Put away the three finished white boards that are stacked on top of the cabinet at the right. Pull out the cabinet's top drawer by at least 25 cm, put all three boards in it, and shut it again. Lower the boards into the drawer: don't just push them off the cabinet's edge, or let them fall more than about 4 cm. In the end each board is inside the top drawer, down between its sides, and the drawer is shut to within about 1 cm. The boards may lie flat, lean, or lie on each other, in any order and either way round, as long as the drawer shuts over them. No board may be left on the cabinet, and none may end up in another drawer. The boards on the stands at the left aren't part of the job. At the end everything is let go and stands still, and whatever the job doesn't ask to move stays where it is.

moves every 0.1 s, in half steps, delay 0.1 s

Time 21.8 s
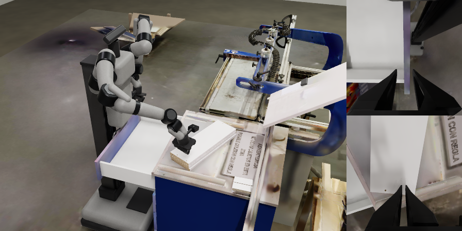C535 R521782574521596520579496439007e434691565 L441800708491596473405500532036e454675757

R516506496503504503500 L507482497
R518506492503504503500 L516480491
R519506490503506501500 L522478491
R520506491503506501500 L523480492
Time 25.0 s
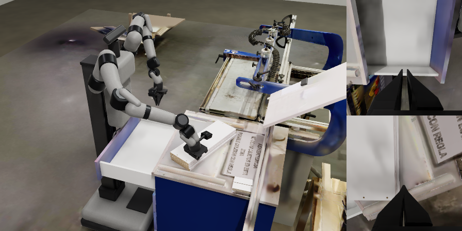C535 R533785567520596521572500431000e445697569 L479784690495597474405504532009e452674758

L516496482
L516496482
L518496481501500502500
L516498487e530496483
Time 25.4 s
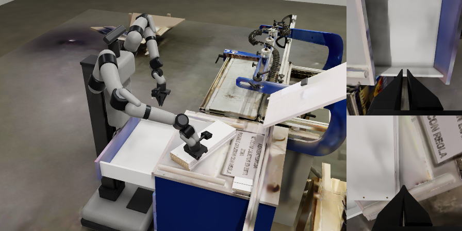C535 R533785567520596521572500431000e445697569 L484783686496597474405505532009e458676757

L516498487503498501500e528494479
L535490481502502495500
L537488475499502494500
L518498486
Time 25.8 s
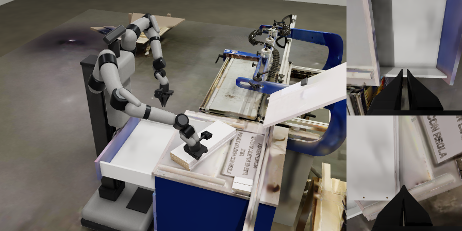C535 R533785567520596521572500431000e445697569 L488782682497597475406505532009e463676754

L517500488503500501491
L519500483502502499491
L519500483e529494477
L517502484503500501500e528492475
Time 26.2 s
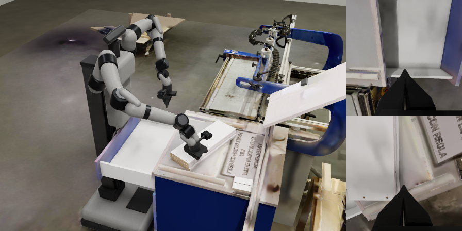C535 R533785567520596521572500431000e445697569 L492783680496597476405504532000e469677752

L526494480503504497500
L524494479
L522498486502502499500
L516500487
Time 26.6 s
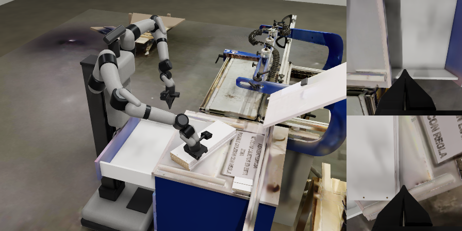C535 R533785567520596521572500431000e445697569 L499781676499597476406508535000e474676748

L513502484503502501500
L513502486504502500500e525496476
L515502485e524496475
L520498481504504498500
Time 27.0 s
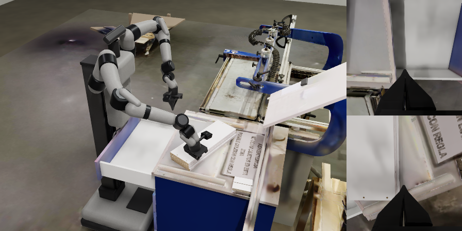C535 R533785567520596521572500431000e445697569 L502782672499598478407507536000e478677745

L522498480
L520498481502502499500
L515502485504502500500
L512504486504502500500
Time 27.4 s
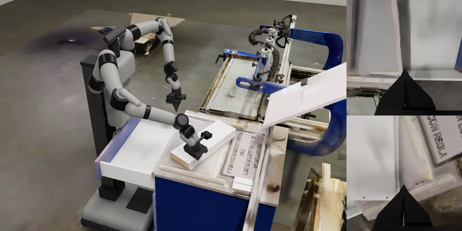C535 R533785567520596521572500431000e445697569 L508781667502598479408510539000e483678741

L513502484
L515502485503502501500
L517504484
L514504483503504501500
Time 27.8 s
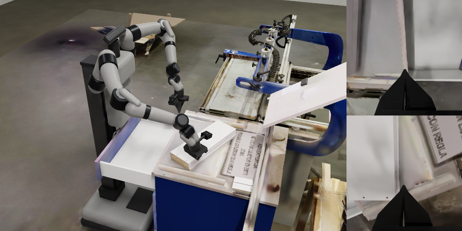C535 R533785567520596521572500431000e445697569 L512781664503598480409511540000e487679737

L514502483504504500500
L514502483
L518502481504502498500
L517504484504502498500
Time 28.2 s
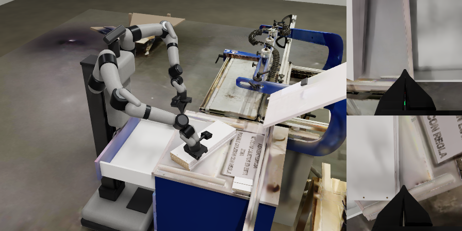C535 R533785567520596521572500431000e445697569 L516781660504598481410512542000e490680734

L514504483504504500500
L517502484
L519502483502504499500
L517504484
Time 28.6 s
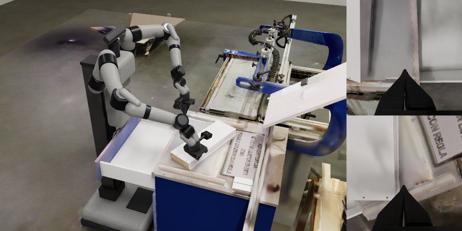C535 R533785567520596521572500431000e445697569 L521781656505598482411512544000e492681730

L516504482504504498500
L515502479
L515502479503504501500
L517502484504502500500
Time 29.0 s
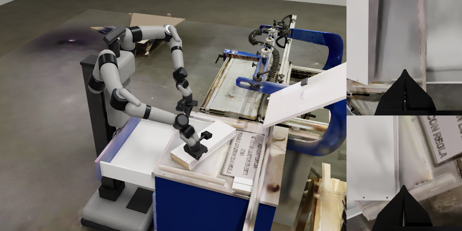C535 R533785567520596521572500431000e445697569 L525782652506598483412513546000e495683726

L517504484504502498500
L516502480
L516504482504504498500
L517502484
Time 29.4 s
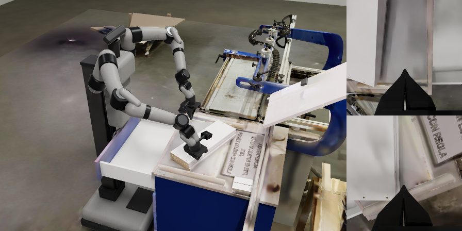C535 R533785567520596521572500431000e445697569 L530782648508598485414514548000e497684722

L516502480
L518502481503504501500
L516504480504504498500
L514502481
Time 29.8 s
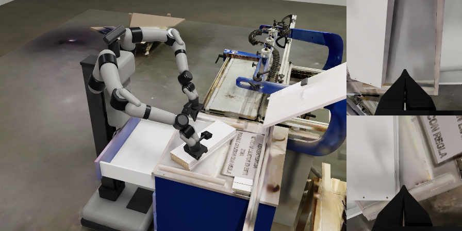C535 R533785567520596521572500431000e445697569 L534782644509599485415515550000e499686719

L514502481502504499500
L519502483
L518502481504504500500
L515502479
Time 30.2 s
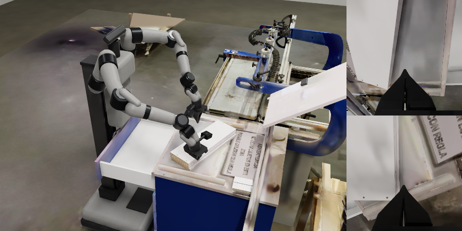C535 R533785567520596521572500431000e445697569 L538782640510599487416516552000e501687714

L515502479502504499500
L516502480
L516504482504504500500
L516504480
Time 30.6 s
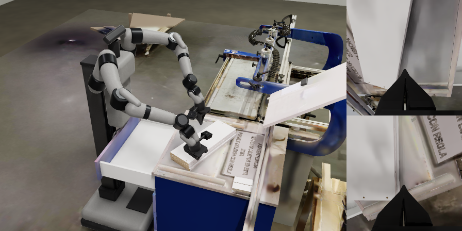C535 R533785567520596521572500431000e445697569 L542783637511599488417516554000e502689710

L515502479502504499500
L515502479
L516502482502502499500
L516502480504504498500
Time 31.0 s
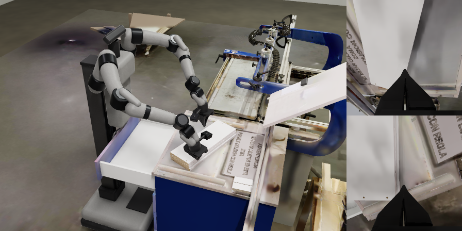C535 R533785567520596521572500431000e445697569 L547783632513598488418517555000e503690706

L514504481
L515502479503504501500e505516481
L516502480502504499500
L514504481
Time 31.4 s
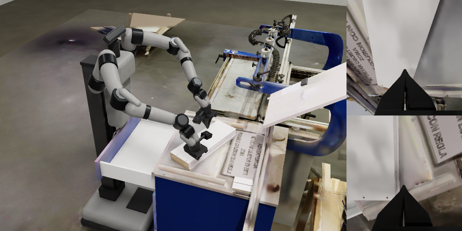C535 R533785567520596521572500431000e445697569 L551782628515598489420518557000e504692701

L514506481504502500500
L516502480504504500500
L515502479
L516504480502504499500
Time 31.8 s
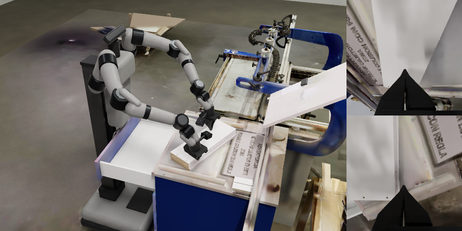C535 R533785567520596521572500431000e445697569 L556783624516598490422518559000e504695696

L516504482
L515504479502504499500
L515502479504504498500
L513504479
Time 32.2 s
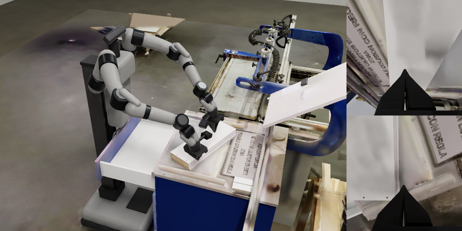C535 R533785567520596521572500431000e445697569 L560783620517598491423519561000e504696691

L513502479503504501500
L516502480
L516504480504502498500
L516504480504504498500
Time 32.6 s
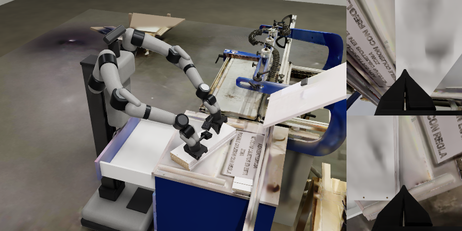C535 R533785567520596521572500431000e445697569 L565783616519598492425520563000e503699685

L510504476
L512502482503502501500
L511504485
L506504484503502501500
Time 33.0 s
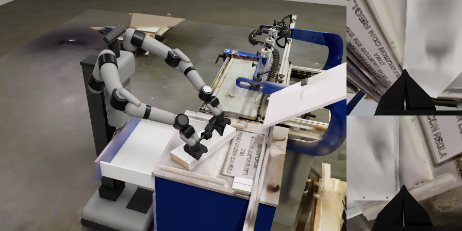C535 R533785567520596521572500431000e445697569 L568784613520598492426520564000e502700680

L505504487502504499500
L502502490
L505502491
L508502492
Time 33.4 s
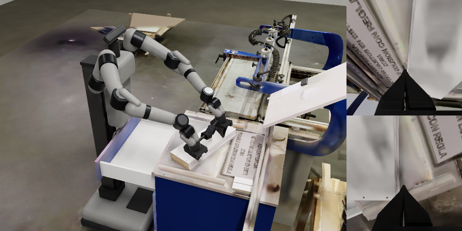C535 R533785567520596521572500431000e445697569 L570784610521598492427521565000e501701675

L503504492503502501500
L501504491
L501502491
L501502493
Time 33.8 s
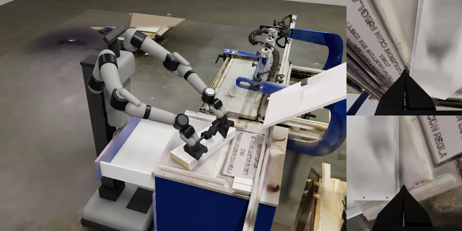C535 R533785567520596521572500431000e445697569 L572784609521597492428521566000e500702671

L501502493503502501500
L501504493
L501502493
L499504494
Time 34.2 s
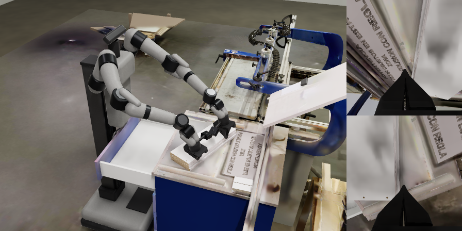C535 R533785567520596521572500431000e445697569 L573784607521597493428521567000e499703668

L499504494503502501500
L499504494
L501504493
L502504495
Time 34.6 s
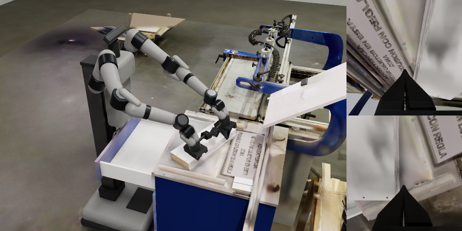C535 R533785567520596521572500431000e445697569 L575784606522597494428520567000e499705666

L498504494
L494504496
L496498495
L497498497
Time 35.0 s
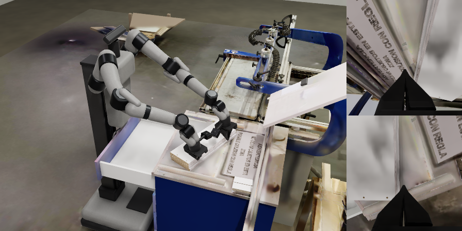C535 R533785567520596521572500431000e445697569 L575785606521598494429520567000e499706667

L497498497
L497498497
hold
hold
hold
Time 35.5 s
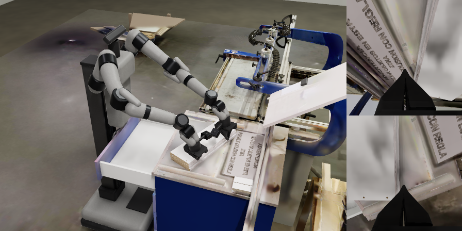C535 R533785567520596521572500431000e445698569 L574784605521598494429519567000e499707667

R500504500 L500502500
R500508500 L500508500
R500510500 L500512500
R501510497 L498512501
R501506497 L498508501
R501506497 L500506500
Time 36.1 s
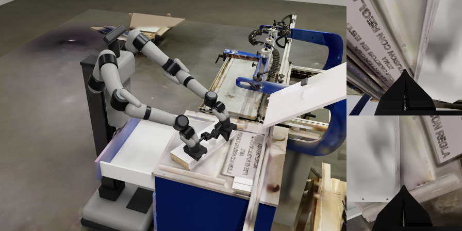C535 R532787567519596522572501431000e445699569 L574786606520598494429519567000e499708667

R503506497 L500508500
R503508497 L500510500
R503510497 L502510499
R503506497 L499508498
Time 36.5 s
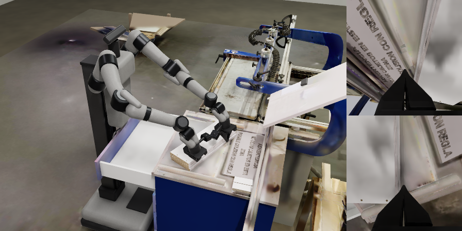C535 R532788567519596522572502431000e446699569 L575788606521598494429519567000e499710667

R503506497 L497508499
R505506496 L499508498
R505508496 L500512500
R503510497 L498512501
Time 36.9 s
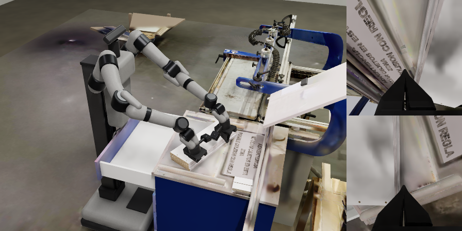C535 R532790567519596522572502431000e446700569 L574790606521598494429519567000e499712667

R503510497 L498512501
R503508497 L500510500
R505508496 L499510498
R505508496 L497512499
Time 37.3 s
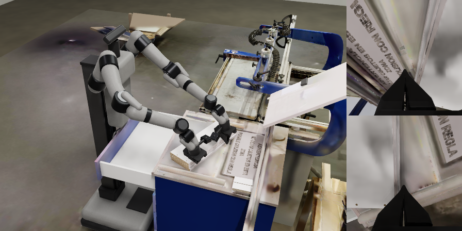C535 R532791568519596522572502431000e446701569 L575791606521598494429519567000e499714667

R503506497 L497508499
R503506497 L500508500
R504506494 L502508499
R503510497 L499512498
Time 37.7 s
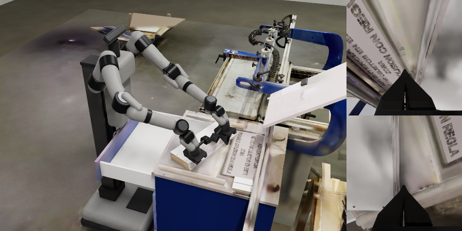C535 R532793567519596522572502431000e447702569 L575793606521598494429520567000e499716667

R503510497 L497512499
R503506497 L497508499
R503504497 L498506501
R505506496 L500508500
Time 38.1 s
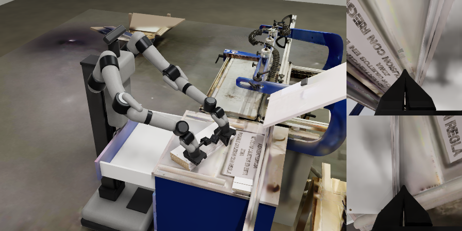C535 R532794568519596522572502431000e447703569 L574795605520598494429519567000e499718667

R505508496 L503510501
R503510497 L500514500
R503506497 L497508499
R503506497 L495508498
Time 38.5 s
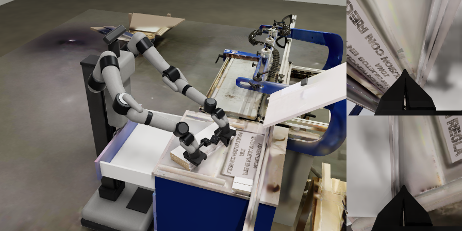C535 R532796568519596522572502431000e447704570 L574796606521598494429519567000e498720667

R504506494 L497510499
R503508497 L503510501
R503510497 L500512500
R503510497 L496512500
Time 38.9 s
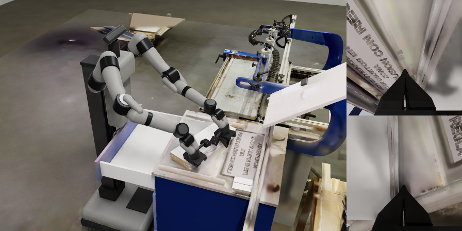C535 R532798568519596522572502431000e448705570 L574798606521598494429519567000e498722666

R503510497 L497512497
R503508497 L500512500
R505504496 L497510499
R505506496 L495510498
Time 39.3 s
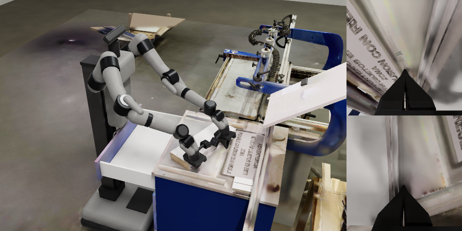C535 R533799568519596522572502431000e448706570 L574800605521598494429519568000e497724665

R503508497 L497508499
R501510497 L498512501
R500500500500500500500 L500500500
L500500500
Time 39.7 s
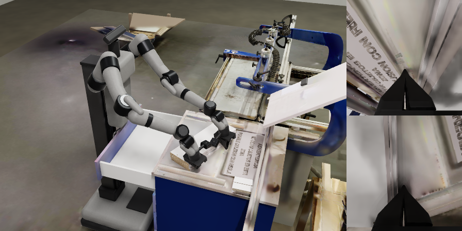C535 R533799567519596522572501431000e448706570 L574800605521598494429520568000e496725665

hold
hold
L497502497
hold
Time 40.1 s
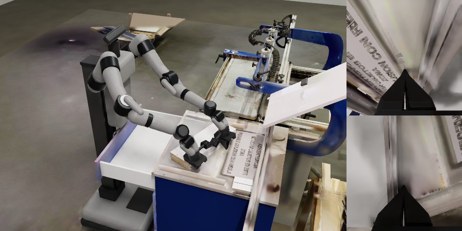C535 R533799567519596522572501431000e448706570 L574800605521598494429519568000e496725665

hold
hold
R497498503 L496496502499500498500
R496498502 L491500508
R495496504497502499500 L495500528
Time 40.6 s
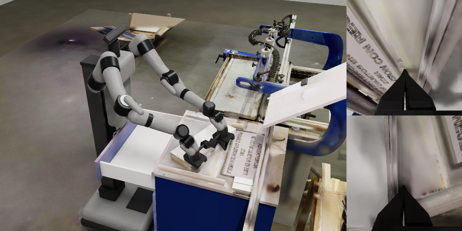C535 R533799569519596522573501432000e448706570 L570799601519598491431520570000e497725667

R491498499 L507502543503494497500
R490496502498500501500 L500502537504494500500
R490496502500496500500 L494500531505494502500
R493498503500494500500 L489502524504494505500
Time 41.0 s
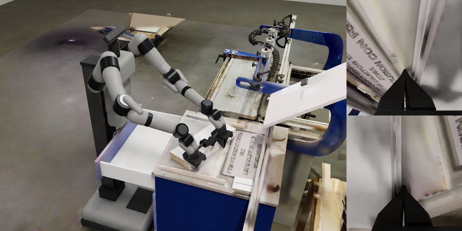C535 R532799570519596521573501432000e447706570 L570798607521598494429519568000e499727676

R493498503501494502500 L488506529505490507500
R495500509501492502500 L487510536508488508500
R494500511501488502500 L483512538508488508500
R494500511501488502500 L481514536508488509500
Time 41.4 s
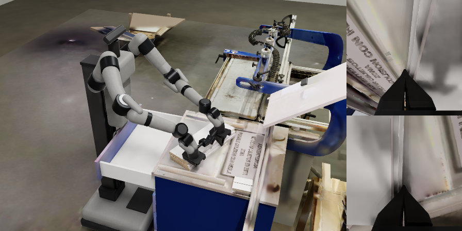C535 R531799571518596523576501435000e447705570 L567797610518598498424515564000e500728679

R494500511502490504500 L479516537509488511500
R497500512502488504500 L477516538509488511500
R496500510501488502500 L476518541509488511500
R497500512503490501500 L478520540509488511500
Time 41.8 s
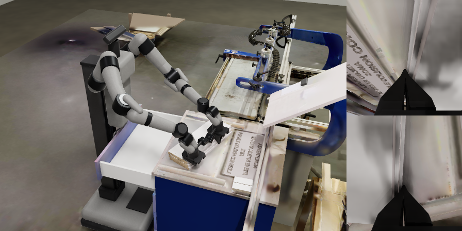C535 R530799573515596525581503441000e447705570 L564797615513599502420509559000e500729683

R495500509501490502500 L475520539507488512500
R495500509502488504500 L473520540506488515500
R496500510502488504500 L472520540507488517500e506488519
R498498512501488502500 L471520539508488514500e507482517
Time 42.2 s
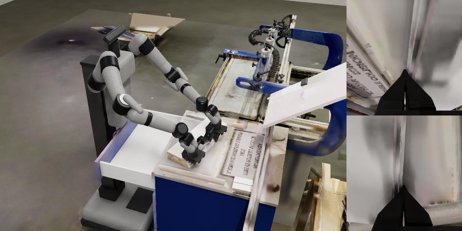C535 R529799575511596527584505447000e447705570 L560797619507600505416503554000e501729686

R498498510501488502500 L473518538506488515500
R496498510501490502500 L474514537503486516500
R495500509499490503500 L473514538503486516500
R495500509499488503500 L472514536503488516500e508486523
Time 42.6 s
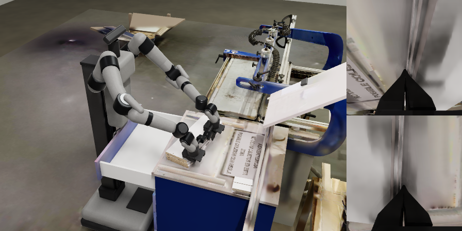C535 R529799577508596528588507453000e448705570 L555798624497600506412494546000e502727690

R497498512501488502500 L470514532500488515500e508482525
R496498510502488504500 L473514533499486513500
R495498509502488504500 L475512534498486512500
R495500509501490502500 L474512531498488512500
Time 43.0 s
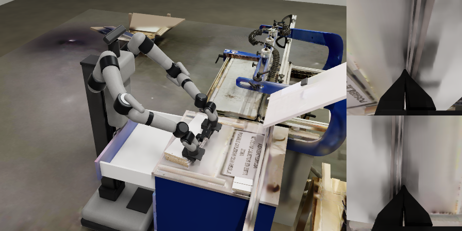C535 R528799579504595530591509460000e448705571 L551798627490599503409489540000e503725694

R491500508502490504500 L469512530498490510500e504488531
R486500508501490506500 L467514529497490508500e504484535
R486500508501492506500 L468512527497490508500
R489500509502492506500 L473508524496490506500
